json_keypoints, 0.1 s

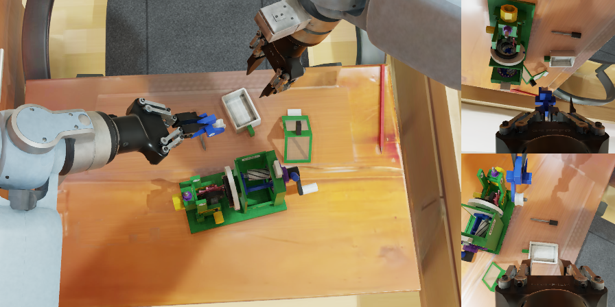R 534 -67 130, -5 32 -95, 90 43 10, 43. L 443 22 199, 31 -71 -63, 92 39 2, 8. Camera 102 -2 1099, 31 -2 -95, -5 -100 0
{"right": {"points": [540.1, -105.9, 243.8, 505.8, -80.8, 127.3, 562.1, -53.7, 133.5]}, "left": {"points": [405.5, 107.8, 274.4, 455.9, 27.8, 199.2, 430.2, 17.0, 198.6]}}

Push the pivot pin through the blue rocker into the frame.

{"right": {"points": [543.8, -104.8, 241.6, 511.7, -83.7, 123.7, 567.9, -56.4, 129.9]}, "left": {"points": [405.4, 107.7, 274.4, 452.3, 26.2, 199.1, 433.9, 18.5, 198.7]}}
